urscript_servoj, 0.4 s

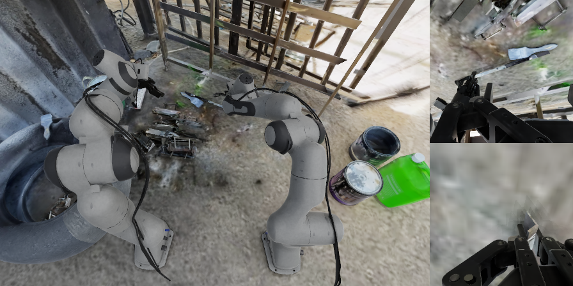R joints 1 52 20 -86 -12 148 -48, 720 -58 22, 15 20 -97, -92 38 -6, 13. L joints -19 4 26 -116 -37 129 79, 633 300 310, 31 -39 -87, 78 62 0, 88. Camera -115 -15 1190, 46 3 -89, 3 -100 -2
servoj([0.0137, 0.9078, 0.3441, -1.4977, -0.2057, 2.5746, -0.8455]) # right
rq_move(218) # right
servoj([-0.3346, 0.0668, 0.4622, -2.0230, -0.6380, 2.2552, 1.3763]) # left
rq_move(0) # left

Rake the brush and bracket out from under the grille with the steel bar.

servoj([-0.0029, 0.8920, 0.3583, -1.5332, -0.2009, 2.5851, -0.8542]) # right
rq_move(255) # right
